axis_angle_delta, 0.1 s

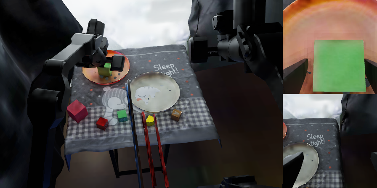R 350 -248 287, 78 0 -63, 0 -100 1, 86. L 567 94 37, 46 -12 -88, -26 -96 0, 70. Camera -128 -1 710, 62 -5 -78, -9 -100 -1

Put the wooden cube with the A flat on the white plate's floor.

right position: 0.0 0.0 0.0
left position: -1.5 0.6 2.8; rotation: -0.43 -0.80 0.42 0.9; gripper: 6.9
